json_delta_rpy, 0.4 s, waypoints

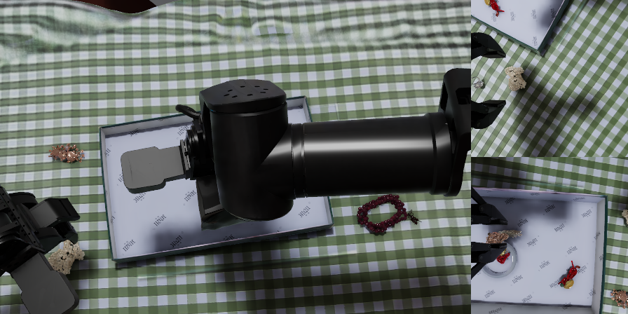R 371 42 69, -1 10 -99, 99 14 0, 24. L 290 281 99, -5 -4 -100, -56 83 0, 62. Camera 158 27 904, 30 -2 -95, -6 -100 0

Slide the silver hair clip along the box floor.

{"right": {"position": {"x": -4.4, "y": 13.5, "z": -27.5}, "rotation": {"roll": -4.3, "pitch": -0.6, "yaw": 1.5}}, "left": {"position": {"x": 0.0, "y": -0.1, "z": 0.0}, "rotation": {"roll": 0.1, "pitch": 0.0, "yaw": -0.1}}}
